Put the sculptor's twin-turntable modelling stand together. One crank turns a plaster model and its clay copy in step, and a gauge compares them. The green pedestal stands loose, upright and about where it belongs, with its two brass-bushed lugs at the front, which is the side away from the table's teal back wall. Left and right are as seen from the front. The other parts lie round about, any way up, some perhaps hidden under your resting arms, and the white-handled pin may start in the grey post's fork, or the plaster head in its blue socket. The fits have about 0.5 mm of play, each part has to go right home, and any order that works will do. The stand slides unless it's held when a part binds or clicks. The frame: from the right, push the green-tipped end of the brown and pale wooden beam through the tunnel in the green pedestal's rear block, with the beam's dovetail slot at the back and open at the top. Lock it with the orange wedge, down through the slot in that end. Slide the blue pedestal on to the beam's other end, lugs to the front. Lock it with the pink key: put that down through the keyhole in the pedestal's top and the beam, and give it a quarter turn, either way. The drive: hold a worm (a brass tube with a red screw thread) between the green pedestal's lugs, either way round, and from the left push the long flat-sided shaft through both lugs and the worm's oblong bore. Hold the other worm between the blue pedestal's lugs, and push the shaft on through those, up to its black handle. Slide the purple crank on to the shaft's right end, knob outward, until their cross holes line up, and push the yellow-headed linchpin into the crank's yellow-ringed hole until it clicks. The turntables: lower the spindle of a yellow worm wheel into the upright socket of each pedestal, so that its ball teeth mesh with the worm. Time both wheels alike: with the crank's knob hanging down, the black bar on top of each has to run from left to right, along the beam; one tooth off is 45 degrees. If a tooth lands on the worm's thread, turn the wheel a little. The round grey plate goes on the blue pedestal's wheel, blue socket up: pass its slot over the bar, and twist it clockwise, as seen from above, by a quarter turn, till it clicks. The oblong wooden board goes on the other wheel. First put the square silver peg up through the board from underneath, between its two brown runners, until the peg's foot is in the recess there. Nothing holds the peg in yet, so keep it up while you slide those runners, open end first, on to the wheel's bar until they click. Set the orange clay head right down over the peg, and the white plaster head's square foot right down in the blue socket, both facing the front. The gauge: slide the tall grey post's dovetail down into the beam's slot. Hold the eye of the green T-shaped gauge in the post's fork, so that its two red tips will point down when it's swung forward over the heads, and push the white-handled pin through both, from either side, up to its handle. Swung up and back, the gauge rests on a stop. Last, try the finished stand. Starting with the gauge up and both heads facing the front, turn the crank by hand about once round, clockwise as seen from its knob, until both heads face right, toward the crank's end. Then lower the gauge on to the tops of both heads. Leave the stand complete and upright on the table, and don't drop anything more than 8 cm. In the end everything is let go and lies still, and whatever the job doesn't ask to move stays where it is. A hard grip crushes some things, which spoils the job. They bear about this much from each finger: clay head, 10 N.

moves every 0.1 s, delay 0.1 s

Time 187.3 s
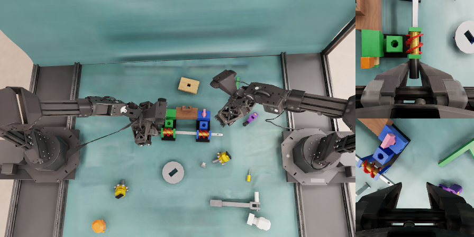C574 R542742320484599494584517552045 L478749309548586484497483401015

R542500514484557495500
R540503510484557494500
R539506506483557494500
R534512502485550494500
